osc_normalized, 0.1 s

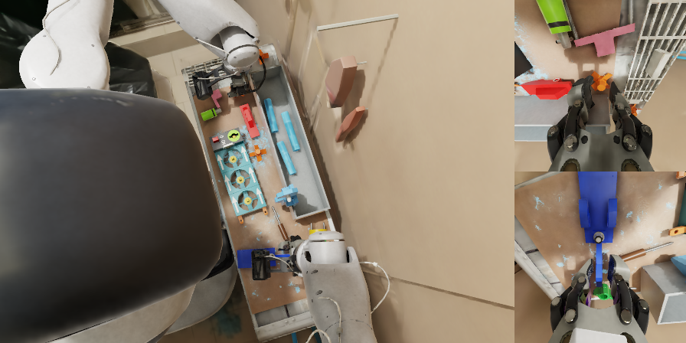R 286 -110 32, -25 6 -97, 20 98 1, 27. L 271 378 31, -8 -1 -100, -2 100 -1, 26. Camera 216 -62 1056, 5 18 -98, 97 -25 0

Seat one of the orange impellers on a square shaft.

[0.001, 0.000, -0.011, 0.000, 0.000, 0.000, 0.61, 0.005, 0.001, -0.011, 0.000, 0.000, 0.000, 0.61]
